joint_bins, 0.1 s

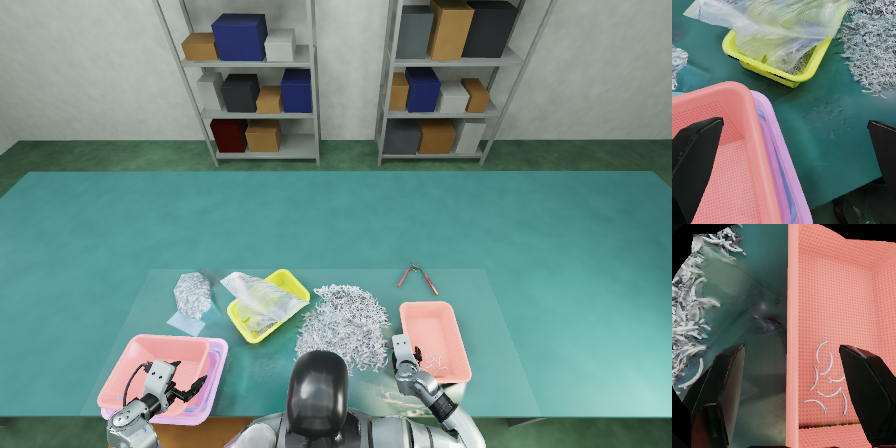R joints -7 -67 0 -42 91 52 -54, 252 -237 97, 70 -18 -69, 5 -95 31, 55. L joints 59 57 99 -8 -54 44 -80, 121 360 260, 77 -31 -56, -36 -93 2, 82. Camera -75 -26 1082, 66 3 -75, 4 -100 0

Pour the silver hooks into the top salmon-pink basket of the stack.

129 128 129 129 125 128 130 165 129 122 131 127 127 128 127 255
